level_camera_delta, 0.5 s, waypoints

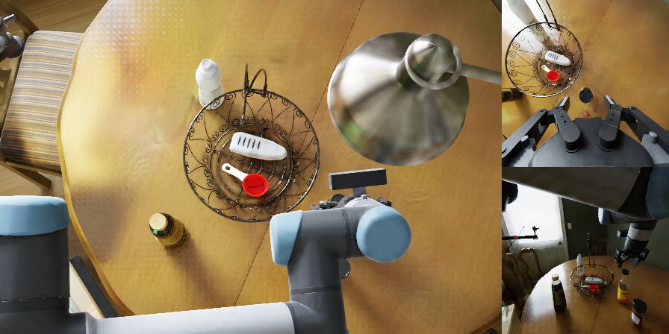R 181 1047 180, -3 95 31, 99 0 11, 70. Camera 1282, 0 97 24, 100 0 0

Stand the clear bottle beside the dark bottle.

R499534508499500500491
